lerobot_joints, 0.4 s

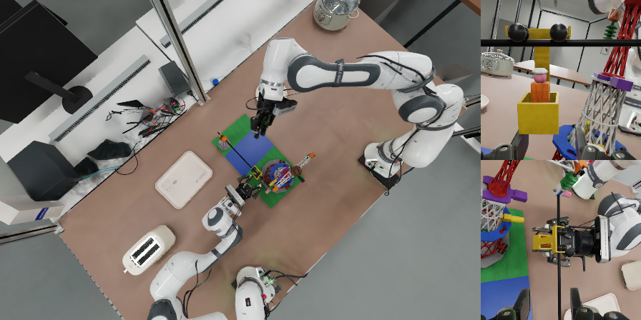R joints 7 38 37 -64 24 98 -146, 520 0 382, -41 59 -70, 14 80 59, 39. L joints 56 80 -78 -142 -64 165 145, 380 108 187, -1 -100 1, -97 1 25, 44. Camera 409 205 1181, 10 -9 -99, -68 -74 0
{"right_j1.pos": 6.7, "right_j2.pos": 37.9, "right_j3.pos": 36.5, "right_j4.pos": -64.5, "right_j5.pos": 24.0, "right_j6.pos": 98.4, "right_j7.pos": -145.5, "right_grip.pos": 46, "left_j1.pos": 55.7, "left_j2.pos": 79.8, "left_j3.pos": -77.9, "left_j4.pos": -141.8, "left_j5.pos": -63.6, "left_j6.pos": 164.5, "left_j7.pos": 144.6, "left_grip.pos": 52}

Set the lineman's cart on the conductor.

{"right_j1.pos": 6.7, "right_j2.pos": 37.9, "right_j3.pos": 36.5, "right_j4.pos": -64.5, "right_j5.pos": 24.0, "right_j6.pos": 98.4, "right_j7.pos": -145.5, "right_grip.pos": 47, "left_j1.pos": 61.2, "left_j2.pos": 75.8, "left_j3.pos": -74.2, "left_j4.pos": -144.2, "left_j5.pos": -58.8, "left_j6.pos": 158.2, "left_j7.pos": 142.2, "left_grip.pos": 52}
